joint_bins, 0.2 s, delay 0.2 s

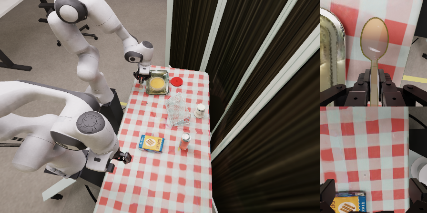R joints -1 -40 0 -153 -1 113 46, 333 -256 301, -1 -2 -100, -100 2 1, 85. L joints 17 -10 12 -166 8 144 51, 260 389 76, -20 -5 -98, -95 -24 21, 9. Camera 554 -424 1023, -10 54 -83, 98 19 0

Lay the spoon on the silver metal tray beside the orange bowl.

131 136 128 125 133 139 129 165 136 145 135 155 111 119 101 1
